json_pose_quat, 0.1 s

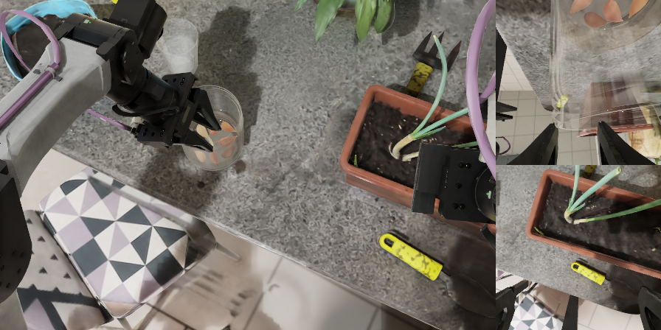R 277 -272 301, 44 1 -90, 0 -100 -1, 90. L 361 29 134, -10 -64 -76, 97 -22 5, 27. Camera 78 -56 854, 32 3 -95, 10 -99 0
{"right": {"position": [0.277, -0.272, 0.301], "rotation": [0.006, -0.975, 0.003, -0.224], "gripper": 0.090}, "left": {"position": [0.361, 0.029, 0.134], "rotation": [0.235, 0.737, 0.579, -0.256], "gripper": 0.027}}

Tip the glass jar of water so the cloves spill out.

{"left": {"position": [0.361, 0.033, 0.113], "rotation": [0.185, 0.741, 0.604, -0.228]}}
